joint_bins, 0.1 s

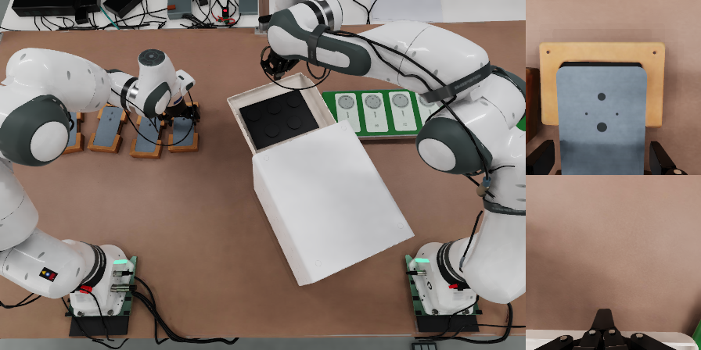R joints 38 38 2 -71 7 111 15, 556 -30 224, -7 13 -99, 37 -92 -15, 0. L joints -26 25 2 -126 0 151 -26, 509 312 32, 0 1 -100, 4 -100 -1, 85. Camera -76 3 1047, 35 2 -94, -1 -100 -2

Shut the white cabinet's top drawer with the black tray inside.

129 126 128 125 128 121 130 0 130 128 127 132 127 124 130 207
